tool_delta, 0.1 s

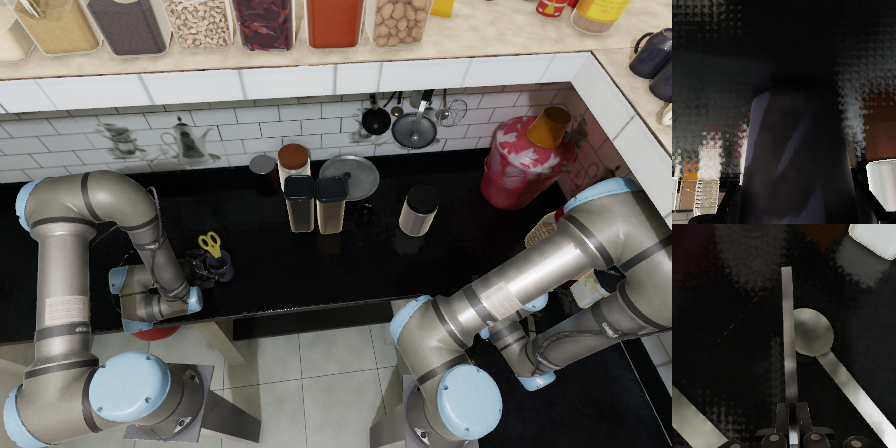R 614 1092 419, 39 88 26, 70 -10 -71, 8. L -365 1128 560, 78 48 40, -46 0 89, 73. Camera 1199, 2 84 55, 100 -3 0

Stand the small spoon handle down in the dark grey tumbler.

R503420483507504457492 L500500500500500500460
